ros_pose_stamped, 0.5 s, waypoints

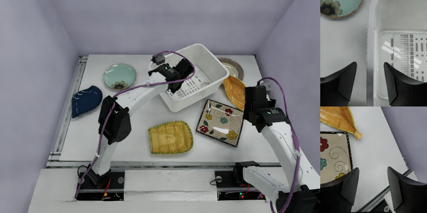R 233 -387 175, 50 -60 -62, -46 -80 39, 51. L 424 48 166, 71 40 -59, 49 -87 0, 50. Camera -115 46 863, 50 -1 -87, -1 -100 0
right_pose: {position: {x: 0.2334, y: -0.3867, z: 0.1749}, orientation: {x: 0.888, y: -0.154, z: 0.332, w: 0.279}}
right_gripper: {position: 0.0506}
left_pose: {position: {x: 0.4236, y: 0.0477, z: 0.1655}, orientation: {x: -0.861, y: -0.225, z: -0.440, w: 0.116}}
left_gripper: {position: 0.0502}

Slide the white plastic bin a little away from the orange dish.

right_pose: {position: {x: 0.2336, y: -0.3857, z: 0.1743}, orientation: {x: 0.888, y: -0.155, z: 0.332, w: 0.280}}
right_gripper: {position: 0.0510}
left_pose: {position: {x: 0.4344, y: 0.0540, z: 0.1511}, orientation: {x: -0.862, y: -0.228, z: -0.443, w: 0.092}}
left_gripper: {position: 0.0096}
